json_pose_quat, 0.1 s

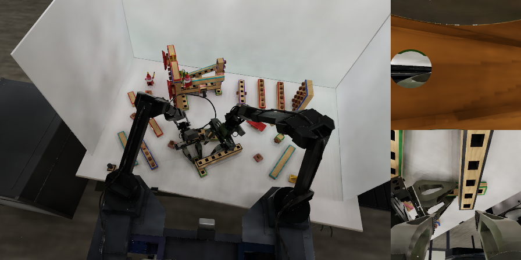R 232 -5 104, -32 47 -82, -87 -50 5, 52. L 211 46 16, -78 -41 -48, 49 -87 -4, 31. Camera -197 31 996, 50 3 -87, 7 -100 1
{"right": {"position": [0.232, -0.005, 0.104], "rotation": [0.127, -0.822, 0.486, 0.269], "gripper": 0.052}, "left": {"position": [0.211, 0.046, 0.016], "rotation": [0.114, 0.829, 0.225, -0.498], "gripper": 0.031}}

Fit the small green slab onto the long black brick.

{"right": {"position": [0.249, -0.009, 0.122], "rotation": [0.139, -0.816, 0.488, 0.276], "gripper": 0.053}, "left": {"position": [0.210, 0.047, 0.014], "rotation": [0.112, 0.831, 0.231, -0.494], "gripper": 0.000}}
